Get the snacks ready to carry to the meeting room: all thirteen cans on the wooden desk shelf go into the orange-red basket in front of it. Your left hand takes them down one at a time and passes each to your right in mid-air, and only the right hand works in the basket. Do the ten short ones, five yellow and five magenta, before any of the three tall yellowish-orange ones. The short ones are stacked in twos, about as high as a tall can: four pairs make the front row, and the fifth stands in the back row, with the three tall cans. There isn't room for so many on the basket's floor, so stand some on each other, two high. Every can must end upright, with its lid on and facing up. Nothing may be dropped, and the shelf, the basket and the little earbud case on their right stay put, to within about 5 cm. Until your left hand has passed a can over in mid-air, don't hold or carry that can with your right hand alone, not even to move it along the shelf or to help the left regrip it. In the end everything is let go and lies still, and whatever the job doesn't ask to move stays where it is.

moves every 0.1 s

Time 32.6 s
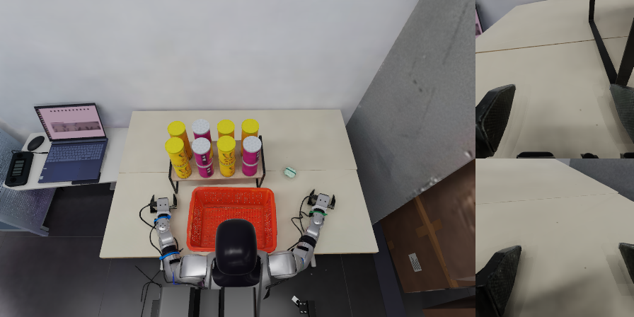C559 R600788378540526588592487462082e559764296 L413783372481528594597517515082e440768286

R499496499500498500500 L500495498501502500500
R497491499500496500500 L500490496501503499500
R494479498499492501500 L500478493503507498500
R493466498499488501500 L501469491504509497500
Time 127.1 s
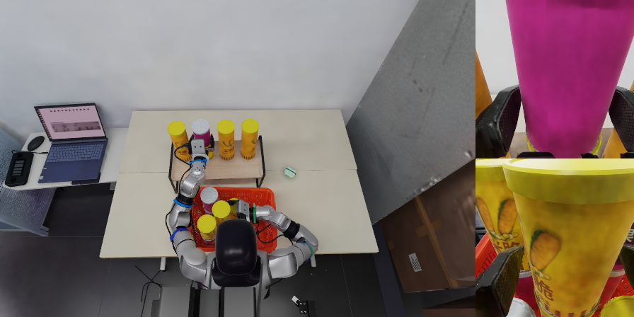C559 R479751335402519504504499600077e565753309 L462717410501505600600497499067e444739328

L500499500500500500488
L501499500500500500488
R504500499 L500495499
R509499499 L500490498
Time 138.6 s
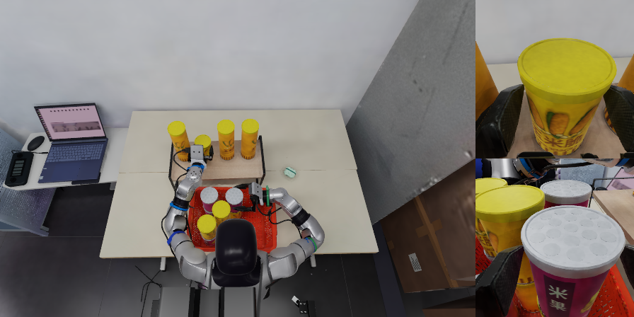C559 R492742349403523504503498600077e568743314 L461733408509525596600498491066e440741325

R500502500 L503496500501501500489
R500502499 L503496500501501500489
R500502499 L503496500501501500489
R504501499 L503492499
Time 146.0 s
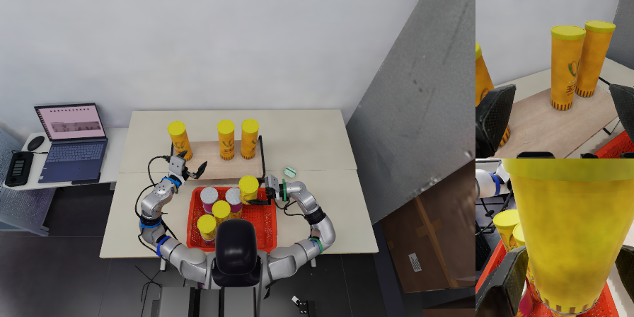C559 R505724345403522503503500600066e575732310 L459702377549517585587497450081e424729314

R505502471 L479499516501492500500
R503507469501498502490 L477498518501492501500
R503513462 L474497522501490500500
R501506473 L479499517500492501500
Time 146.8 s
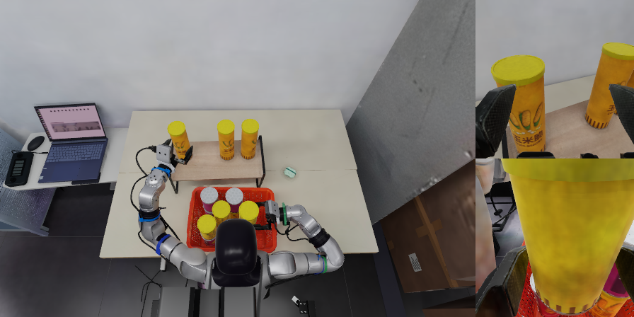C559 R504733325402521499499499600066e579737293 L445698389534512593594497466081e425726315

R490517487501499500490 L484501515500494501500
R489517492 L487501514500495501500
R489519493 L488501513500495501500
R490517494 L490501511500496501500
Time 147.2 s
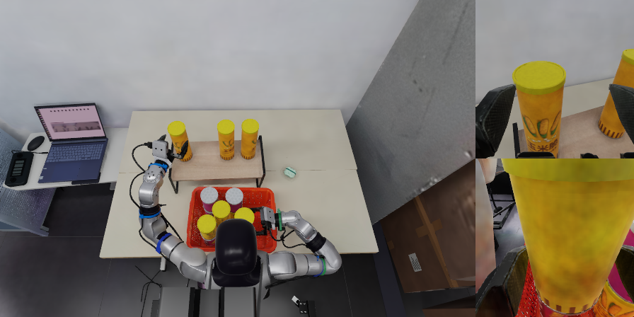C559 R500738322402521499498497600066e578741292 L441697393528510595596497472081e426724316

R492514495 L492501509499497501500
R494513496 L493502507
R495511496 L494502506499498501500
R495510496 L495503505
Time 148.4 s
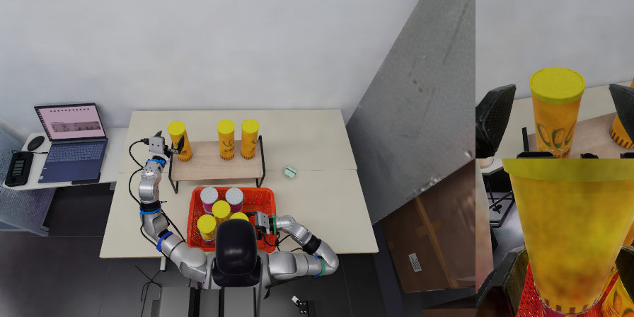C559 R496743320402521499498497600066e577744291 L437696397524509597597497476081e427723318

R500503499 L501502500
R501502500 L500502500
L500502500
hold
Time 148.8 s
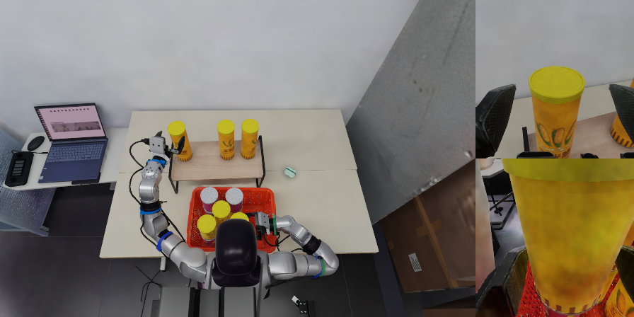C559 R496744320402520499498499600066e577744291 L437697397524510597597497476081e427723318

hold
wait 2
R497503500
R495506500
R489514499
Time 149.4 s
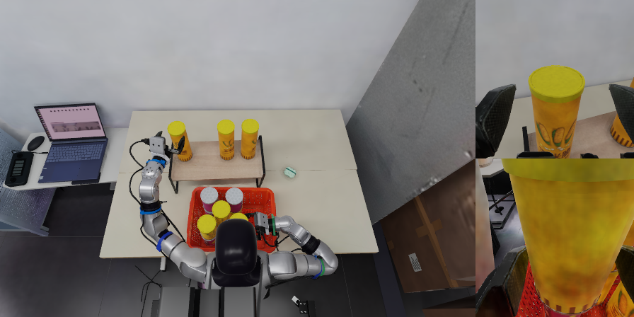C559 R495745320402520498498498600066e576746291 L437697397524510597597497476081e427723318

R486520500
R486522499
R488521499
R492515499
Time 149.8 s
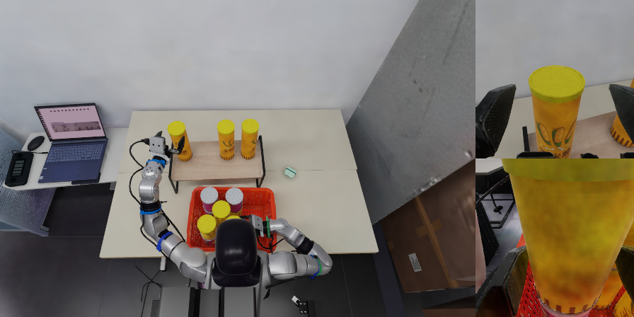C559 R491752320402521499498499600066e573751292 L437697397524510597597497476081e427723318

R495510499
R498504499500499500514 L501503504
R498500499500499501510e502497502 L502507508500498500500
R499500499500500501507e503495503 L502514519500496500500
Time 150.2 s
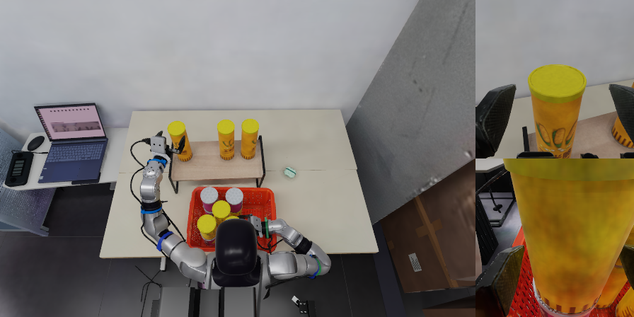C559 R490754320402521499498498600076e573751292 L438698399523510597597498477081e428724319

R499499499 L504520526500495500500
R504497499 L503521528500494500500
R510496499 L502517526501494500500
R522493500 L501512519501495500500
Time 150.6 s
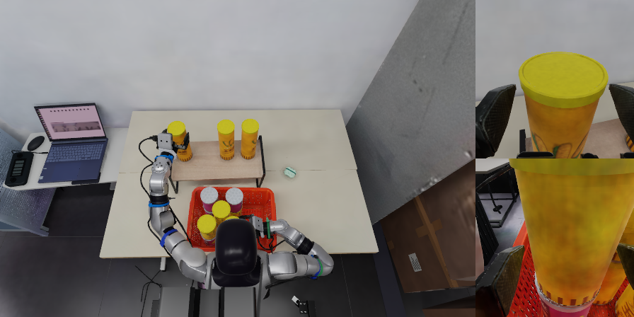C559 R493754319402521499499499600076e575749291 L439706407517512598598497483081e432726323

R530490501500499500500 L501507513501497500500
R530485512501500500500 L500500506501499500473
R526480522 L501498503501500500473
R519478532502502502500 L502496501501500500483
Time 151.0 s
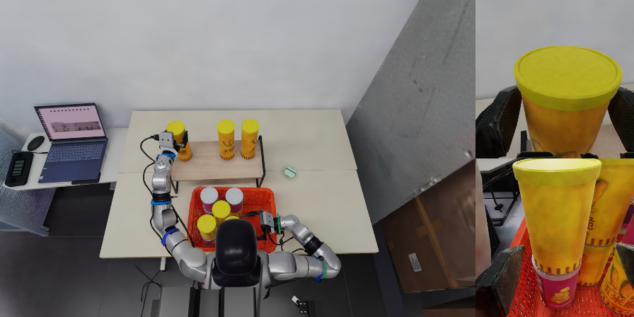C559 R502750324402521498498499600076e578743289 L439708410515512598599497485067e433727324

R516479536501503502500 L502497501501500500488
R513481539499504501500 L502497501501500500488
R510488527498503500500 L502497501501500500488
R508489527498503500500 L502494500
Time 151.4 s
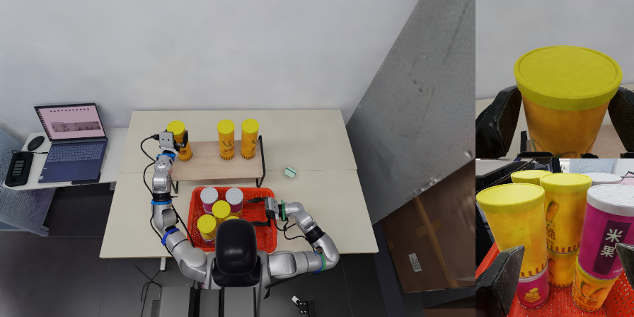C559 R506744334402520501500497600076e577741296 L439708410515512598599497485067e433727324

R507487531499503500500 L502491499
R508483539499504500500 L501489498501501500490
R507489528498503500500 L500490498
R505488528498504500504 L497491490501504500490
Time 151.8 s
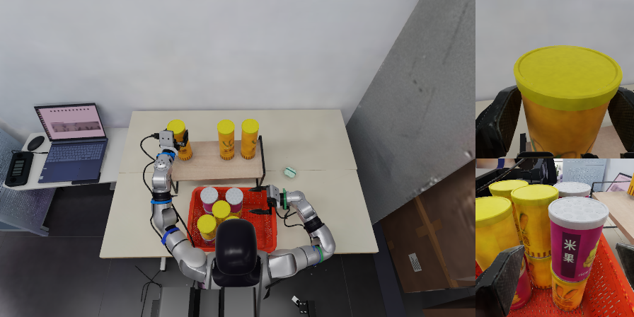C559 R507739345402520503503498600077e575740305 L439706409516512598599497484067e433726324

R503482530499504501500 L495490483501507500490
R502482527500503501500 L497489483502507500490
R502483525499504501500 L506491480501511499490
R500480525499504500500 L510494475501514499490
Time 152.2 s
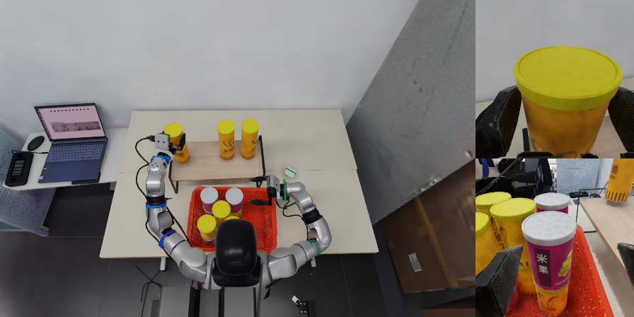C559 R507733354402519506506498600079e572738311 L438704404524512596597499476067e430725321

R498477524500504500500 L517494469501516499490
R497479520499504501500 L528492467502518498490
R498484514500503501500 L530491471502516498490
R497484511500503501500 L531491473502515498490
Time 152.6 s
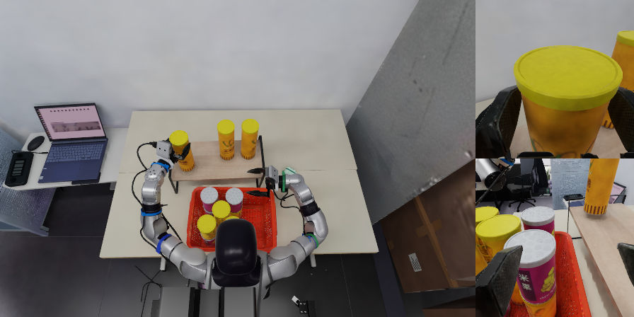C559 R505727360402519508508499600079e569735317 L446704395540513591591498460067e426727316

R496483510501503501500 L533493474501515499490
R495482510501503501500 L536494473501516499490
R497486507 L525495480501511499490
R497486506 L525496481501510499490
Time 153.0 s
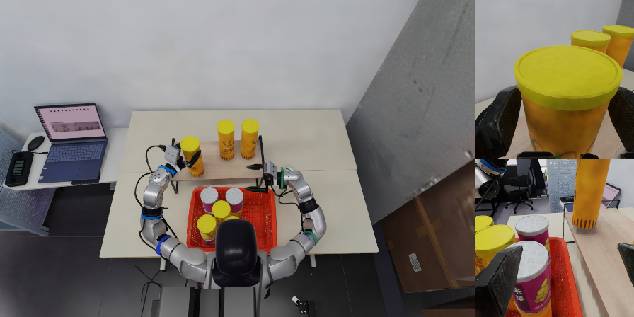C559 R504724362402519510510499600079e568733319 L456703388553512584584498446067e425728315

R496484506501503501500 L529496481500511498490
R494482506501503501500 L537497478500514498490
R496486505 L527497483500510498490
R496486504 L527496483501510499490
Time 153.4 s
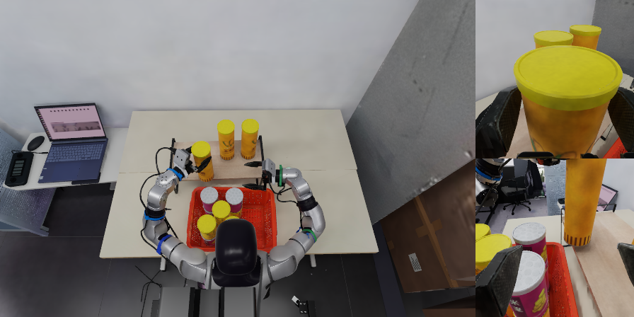C559 R502720363402519512512500599079e567731321 L467703382564512576576498435067e426729316

R496485504501502501500 L530496483500510499490
R495483504 L536497481500512498490e511505512
R496486503 L527498485500509499490e509505510
R496487503501502501500 L521498487500507499490
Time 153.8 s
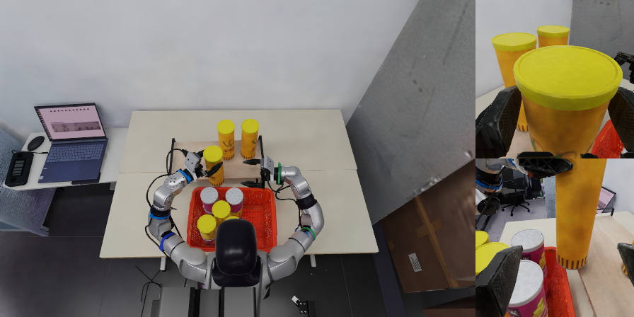C559 R500717364403519513513500599079e566729323 L478703377573513567568498427067e429731319

R497488503 L516496490500505499490
R497488502 L519496489500507498490
R497489501 L516497491500506499490
R498490502 L513499493500505499490
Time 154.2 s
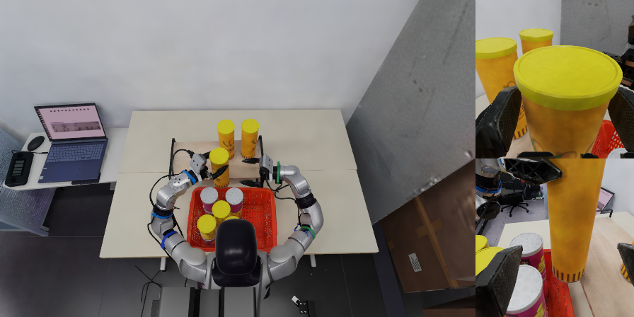C559 R499715365403519514514500599079e565728323 L484702374577512563563498422067e431731321

R498490501 L510499494500503499490
R499491502502502501500 L508499495499503499490
R499491501 L508498495499503499490
R498490500 L508498496499503499490
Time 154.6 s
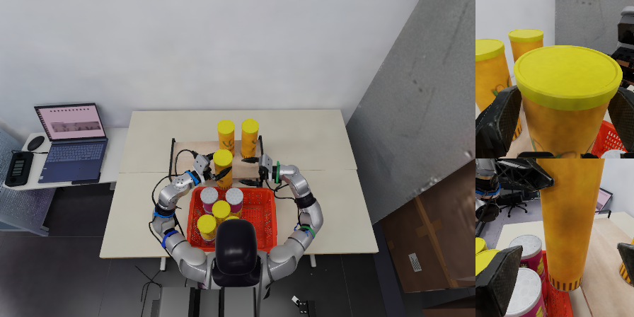C559 R499715365403519515515500599079e565728324 L487702373579512560561498421067e432731322

R499490500 L508499496499503498490
R499490500 L505499497
R499491500 L503498498
R500491500
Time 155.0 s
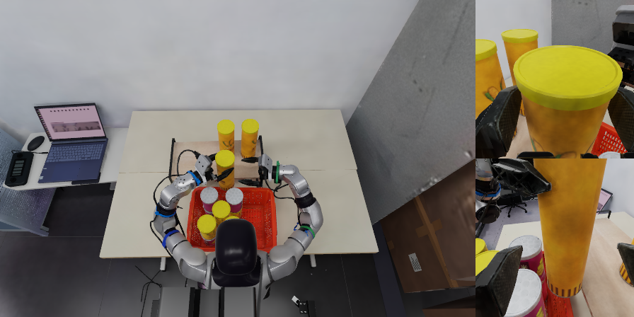C559 R499714365403519515515500599079e565728324 L489703372580512559559498420067e432731323

R500491500
R500491500 L500498499
R500494501 L500498499
R501497501 L500498500
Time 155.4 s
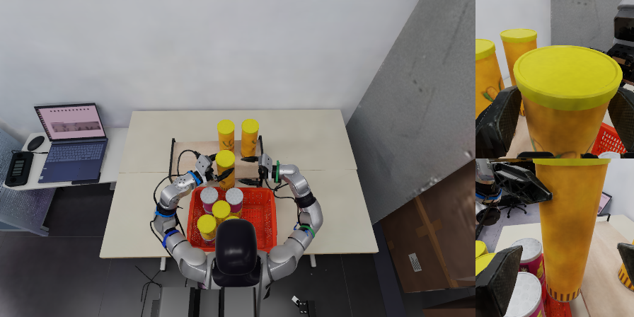C559 R498713365403518515515499599079e564727324 L489703372580512558559497419067e433731323

R501498501 L499498500
hold
hold
hold
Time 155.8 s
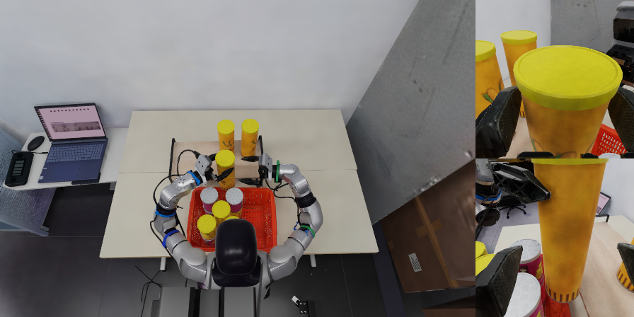C559 R498712365403518516516499599079e564727324 L489702372581512558559497419067e433731323

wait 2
R495500501
R490501502
R479503504
R470506506
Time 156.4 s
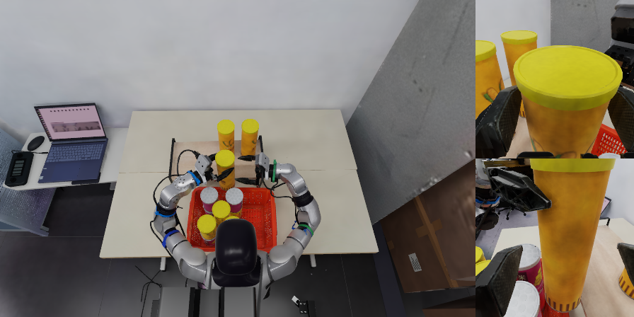C559 R494712366402516515515498599079e562727326 L489702372580512558559496419067e433731323

R468507507498500498500
R472507507
R481507506
R486506504
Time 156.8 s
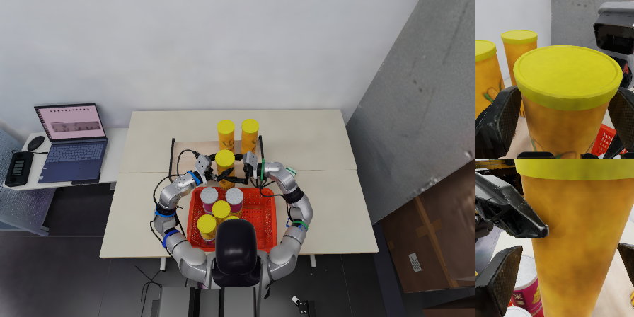C559 R485713367403517515515499599079e556727330 L489702372580512558559497419067e432731323

R493505503500501499474
R496504501500500499475
R498503501500500499485
R499503500500500499487
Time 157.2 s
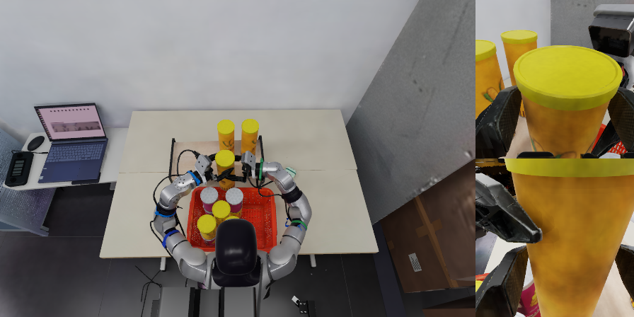C559 R484713368403518515516500599067e555727330 L489702372580512558559496419067e432731323

R499502500500500499487
R498502500500500499487
R499502500 L500500500501500500516
R499502500 L499500499501500500516
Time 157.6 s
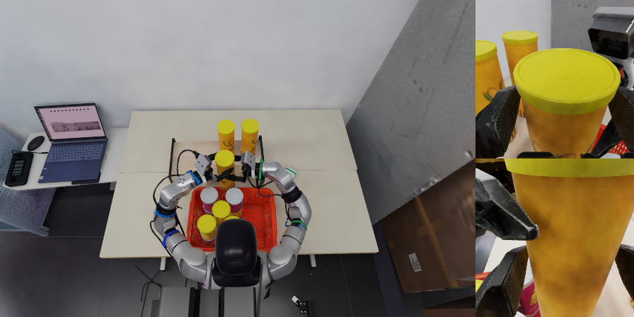C559 R484714368403519516516500599067e555727330 L489702372580510558559497419075e432731323

L495500496500500501512
R499497499 L491503494
R506497500 L482504487
R513496502501498501490 L475504482499500501500
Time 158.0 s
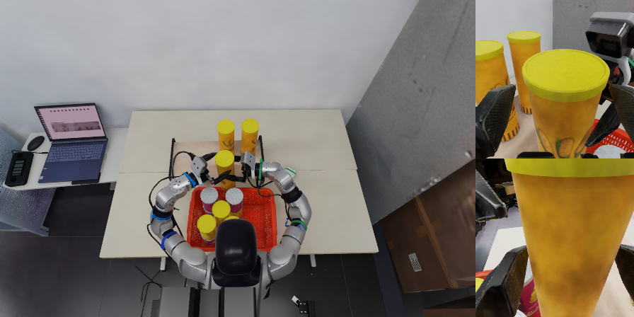C559 R484714368403520515515500599067e556727330 L484702370580511560560497420081e430731320

R523497504501497501490 L477501484500497500500
R529499506 L483498488500496500500
R534503502501497500490 L492499493500496500500
R537506498500496500490 L495501498499496500500
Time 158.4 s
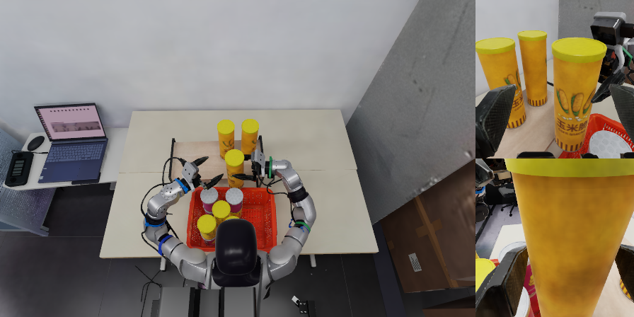C559 R494715369403519512512499599067e560727328 L478700366577510563564498423081e426731316

R536509492500496501490 L498503501499496500500
R533512487501496501490 L498503502498496501500
R526515481501496501490 L500503504498495501500
R521514476502495501490 L501503505498494501500
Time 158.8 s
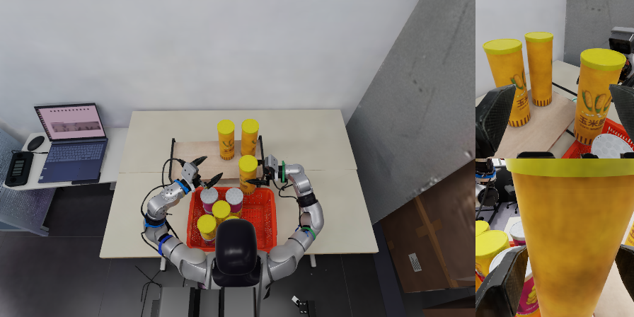C559 R506721365402519508509501600067e566730322 L477700366573510568568498427081e426731316

R517515472502495501490 L503502512498490500500
R515516470502495501490 L506501517498487500500e513500515
R511517467502495501490 L508500528498484500500e520498521
R508517466502495502490 L509501536498482501500
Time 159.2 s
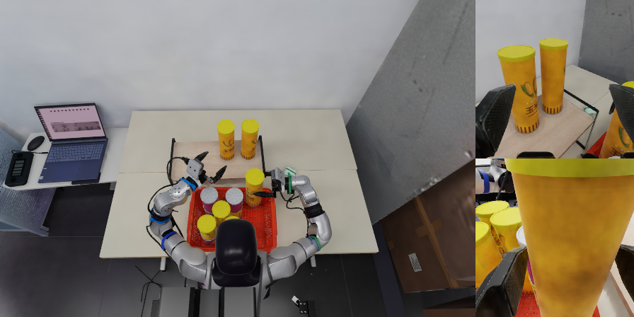C559 R511728357402520505505501600067e572734314 L479698371564508576577497436081e430731320

R504510475502496502490 L504505531497485502500
R503509476503497502490 L503504534498485501500
R503513474502498501490 L504503537498485501500
R504517472 L507501539499485501500
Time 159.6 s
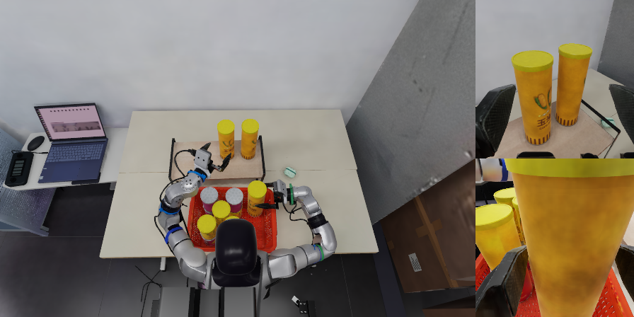C559 R513735347402519501501501600067e576737305 L482697381551509586586496449081e436729326

R502512475502498501490 L504502535499487502500
R501509479502498501490 L502503529499489502500
R501508483 L502502523500491502500
R501508487 L502501518500493501500
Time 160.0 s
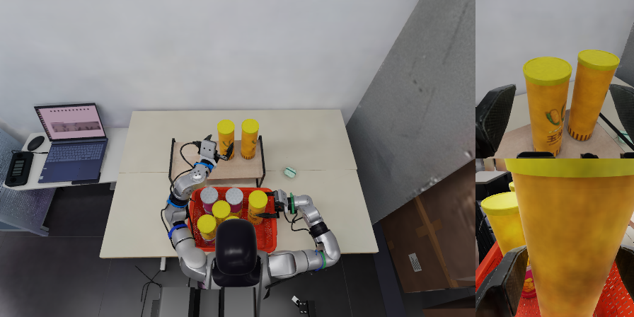C559 R514740339402517499499500600067e578739298 L483697392539510592592496462081e443726330

R501506489e500506490 L502500515500494501500
R501506491501499500490e500506492 L502500512500495501500
R501506492 L502500510500496502500
R501507492 L502500509501497502500
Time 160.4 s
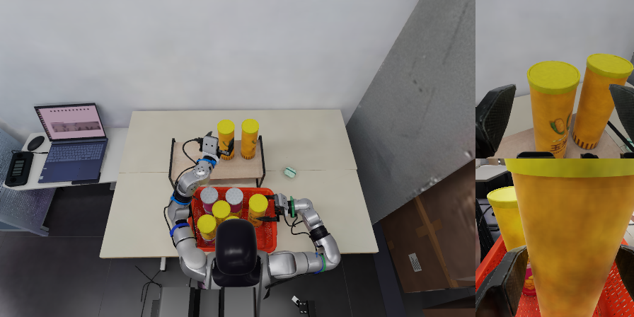C559 R514741337402517500499498600067e578740295 L484697396534511593594496466081e445725331

R501506491 L502499509501497501500
R500505492 L503499508501497501500
R500504495 L503499505
R500502497 L502499502
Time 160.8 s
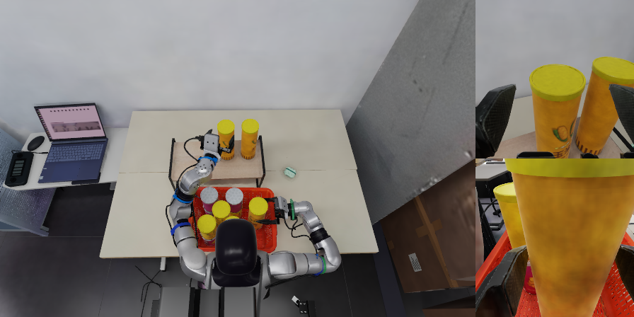C559 R514743334402517499499498600067e578741293 L484697399531511595595496469081e447724332

R501502498
R501502498 L502499500
R501502498 L502499500
R501502498 L502499500
L502499500
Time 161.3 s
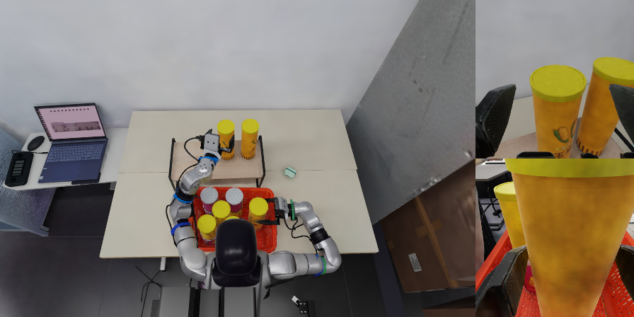C559 R514743334402517499499498600067e578741293 L484697399530510595595496470081e447724332

hold
hold
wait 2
R495503500 L501504504
R491507500 L502507508
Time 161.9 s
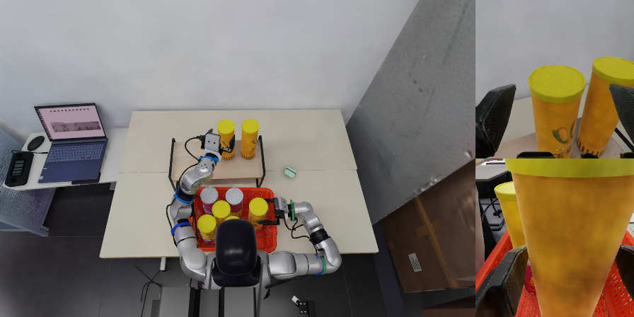C559 R514743334402517499499499600067e578741292 L484697399530511595595497470081e447724332

R482516499 L504514518500498500500
R476523499500499501490 L505521525500496500500
R476525499 L505523528500495500500
R479525499 L503521526500496500500
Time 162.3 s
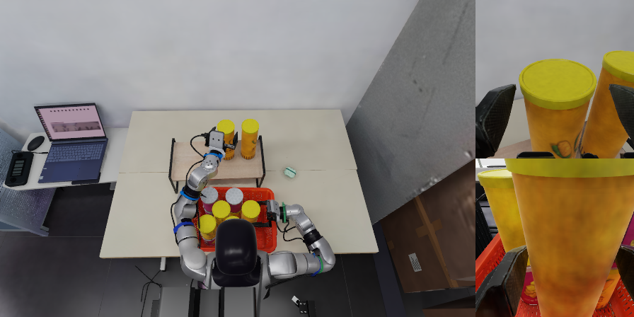C559 R507750334401515498498499600067e575747294 L487703407528511595596497472081e451726333

R487521499 L501515520500497500500
R491516499 L500510514
R495509500500500499514 L500504507501498500473
R497505500500500500509 L500500502501499500473
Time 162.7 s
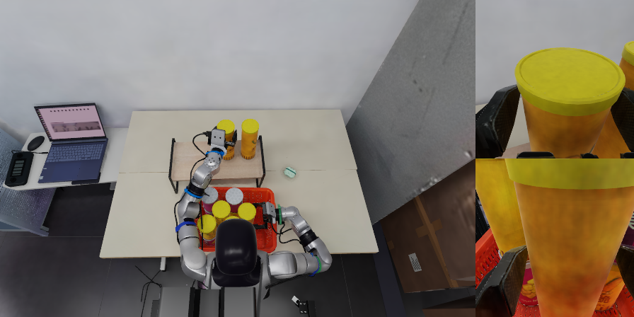C559 R504754333401515499498498600073e573750295 L487708411525511596597497475069e453727334

R498503500500500500507 L501497500501500500483
R499503499 L501498500501500500488
R499504499 L500498500501500500488
R499504499 L500497499501500500488
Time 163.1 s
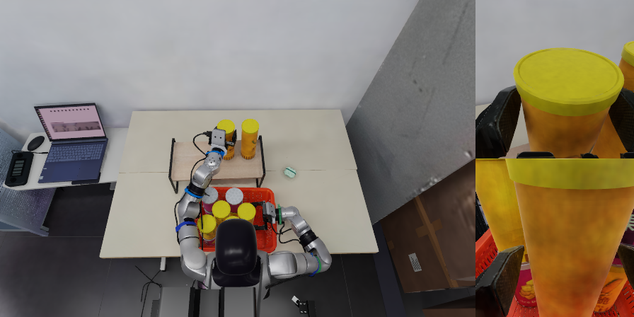C559 R504754333401515499498498600077e573750295 L487708411525511596597497475067e454727334

R505502499 L500493498
R510499500 L499489498
R522494501 L496486489501505500490
R531490502 L492486481501508499490
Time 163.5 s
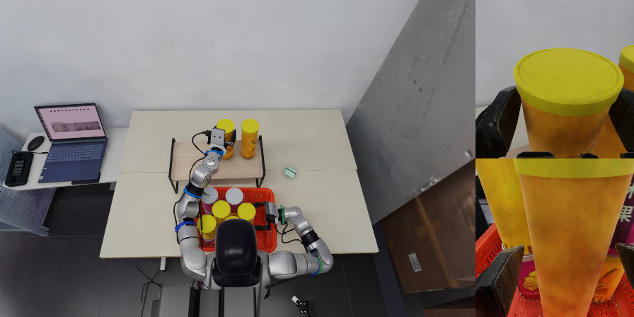C559 R508754333401516498498499600077e575748294 L486705410526511596597499474067e452726333

R534482507500501500500 L495488470500512499490
R531475513501502500500 L504492464500516499490
R523468519501503500500 L513495463500517499490
R516465523500505501500 L518495464500517499490
